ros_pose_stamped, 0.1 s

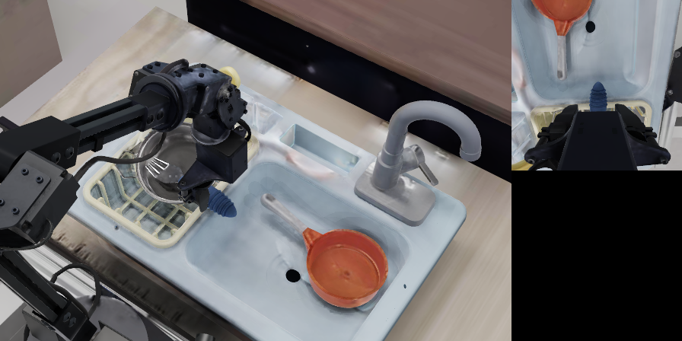R 221 13 97, 1 0 -100, -100 7 -1, 43. Camera -161 -312 794, 49 35 -80, 58 -82 0
pose: {position: {x: 0.2206, y: 0.0129, z: 0.0974}, orientation: {x: -0.683, y: 0.731, z: -0.003, w: 0.004}}
gripper: {position: 0.0429}

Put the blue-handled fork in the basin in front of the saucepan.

pose: {position: {x: 0.2198, y: 0.0124, z: 0.0896}, orientation: {x: -0.682, y: 0.731, z: -0.003, w: 0.004}}
gripper: {position: 0.0436}
